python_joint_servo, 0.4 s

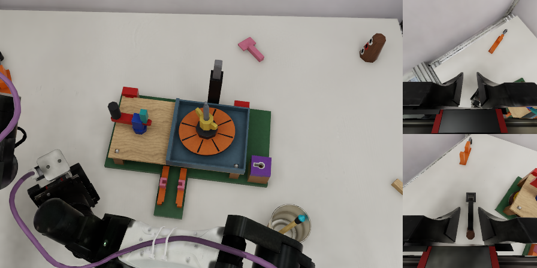R joints 74 138 99 13 39 16, 268 264 63, 79 50 -35, 53 -85 0, 49. L joints -10 65 67 -61 -50 -53, 257 375 231, 45 70 -55, 84 -54 1, 36. Camera -12 22 863, 44 -4 -90, -1 -100 4
right.servo_j([1.292, 2.401, 1.734, 0.221, 0.680, 0.277])
right.gripper.move(0.049)
left.servo_j([-0.177, 1.135, 1.164, -1.057, -0.874, -0.919])
left.gripper.move(0.036)

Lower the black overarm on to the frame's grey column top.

right.servo_j([1.286, 2.419, 1.732, 0.259, 0.685, 0.265])
right.gripper.move(0.050)
